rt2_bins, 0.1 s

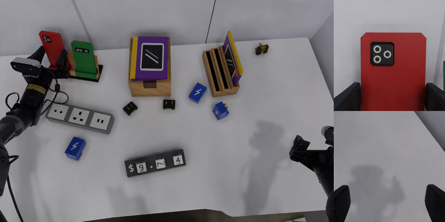R 230 -402 185, 64 -27 -72, -39 -92 0, 79. L 603 288 103, 97 -24 -4, -24 -97 0, 65. Camera 100 -34 799, 37 -3 -93, -7 -100 0

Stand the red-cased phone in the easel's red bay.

0 128 128 128 128 128 128 50 127 128 126 128 128 128 120
